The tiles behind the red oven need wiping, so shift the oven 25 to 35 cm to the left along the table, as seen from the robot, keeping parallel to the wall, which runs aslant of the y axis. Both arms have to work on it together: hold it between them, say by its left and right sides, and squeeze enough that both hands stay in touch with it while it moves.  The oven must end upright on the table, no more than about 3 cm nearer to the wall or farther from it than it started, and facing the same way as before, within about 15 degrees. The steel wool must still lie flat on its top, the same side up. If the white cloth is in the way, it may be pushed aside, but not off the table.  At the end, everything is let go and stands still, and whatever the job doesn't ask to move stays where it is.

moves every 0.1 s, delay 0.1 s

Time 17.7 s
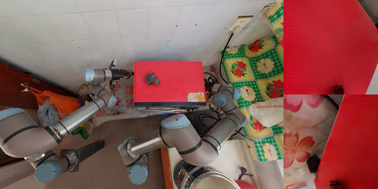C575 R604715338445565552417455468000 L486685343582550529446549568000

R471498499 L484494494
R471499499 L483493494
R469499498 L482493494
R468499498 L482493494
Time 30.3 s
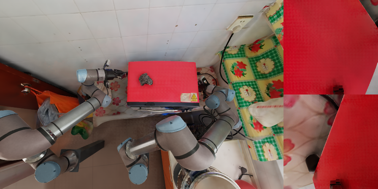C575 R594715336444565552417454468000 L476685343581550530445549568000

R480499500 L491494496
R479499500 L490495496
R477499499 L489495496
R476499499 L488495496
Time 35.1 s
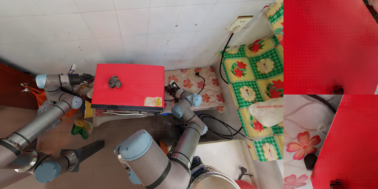C575 R541713328445565553417455468000 L423684334582549530446549568000

R494508500 L493506501
R498509500 L489507501
R506499495 L482496498
R514490491 L477486494
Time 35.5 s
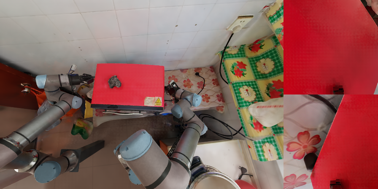C575 R540713328445565553417455468000 L421685334582549530446549568000

R527473484498500502540 L467469488500500500540
R540457480499500501540 L459453483500500499540
R544450479499500500540 L457449481500500499540
R543449479500500500540 L457449481500500499540
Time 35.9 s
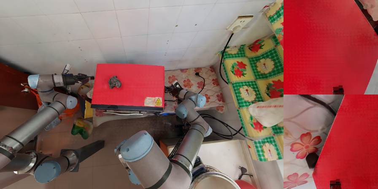C575 R547707324443564552418453468011 L413677331582549529446549568012

R532462484500500500540 L468462486500500500540
R522474489500500500540 L478475490500500500540
R513485493500500500540 L488485495500500500540
R507492496500500500540 L494492498500500500540
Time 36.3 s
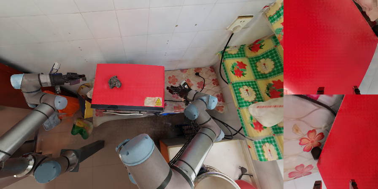C575 R554698320443564552418453468048 L406669328582549529446550568049

R500500500500500500539 L500500500500500500539
R500500500500500500527 L500500500500500500524
R499501500500500500513 L500501500500500500511
R500501500500500500508 L500500500500500500507
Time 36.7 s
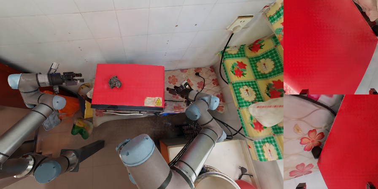C575 R554698320443564552418453468083 L405668328582549529446550568083

hold
hold
hold
hold
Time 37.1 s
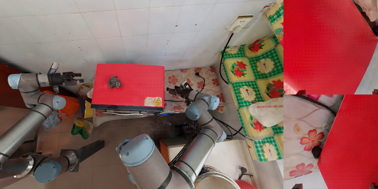C575 R554698320443564552418453468088 L405668328582549529446550568087

hold
hold
hold
hold
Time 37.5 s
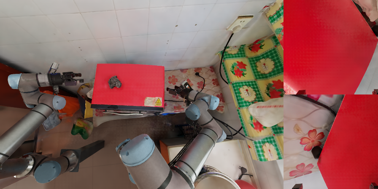C575 R554698320443564552418453468088 L405668328582549529446550568087

hold
hold
hold
hold
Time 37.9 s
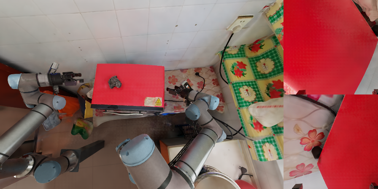C575 R554698320443564552418453468088 L405668328582549529446550568087

hold
hold
hold
hold
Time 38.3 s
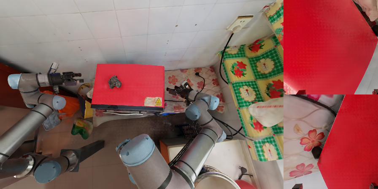C575 R554698320443564552418453468088 L405668328582549529446550568087

done
